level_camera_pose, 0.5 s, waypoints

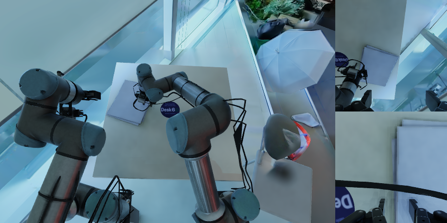R -102 1061 675, 0 100 0, -96 0 29, 43. L -310 663 445, -2 89 46, -100 0 -4, 88. Camera 1087, 2 86 50, 100 -2 0
R475765419500600500404500529043 L422666361498589546400500496088

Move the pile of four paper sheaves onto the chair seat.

R475769419500600500404500529044
